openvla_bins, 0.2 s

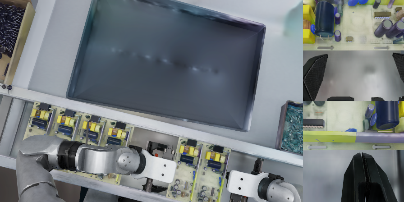R 193 189 796, -55 -7 83, 24 -97 7, 0. L 44 175 793, 66 29 69, -23 96 -18, 82. Camera 851, 0 -18 -98

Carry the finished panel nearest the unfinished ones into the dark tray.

123 124 126 132 124 128 0 134 129 123 128 132 131 255
